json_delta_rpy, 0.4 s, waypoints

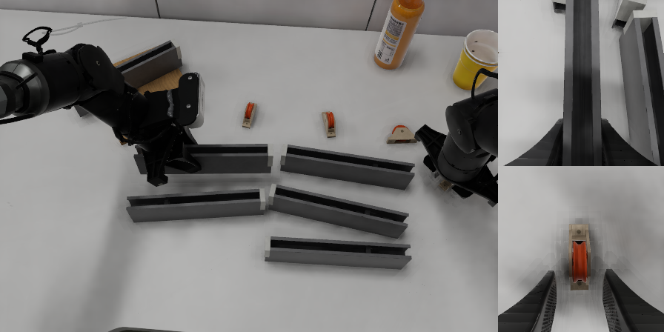R 383 -301 26, 16 -19 -97, -73 -68 2, 32. L 359 95 66, 2 -51 -86, -99 -12 4, 21. Camera 25 -23 687, 47 5 -88, 10 -100 0

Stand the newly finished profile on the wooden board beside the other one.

{"right": {"position": {"x": 0.7, "y": 0.1, "z": -7.4}, "rotation": {"roll": 0.0, "pitch": -0.1, "yaw": 0.0}}, "left": {"position": {"x": 34.0, "y": 39.2, "z": 28.3}, "rotation": {"roll": 0.2, "pitch": -0.7, "yaw": 11.7}, "grip": 0.00}}
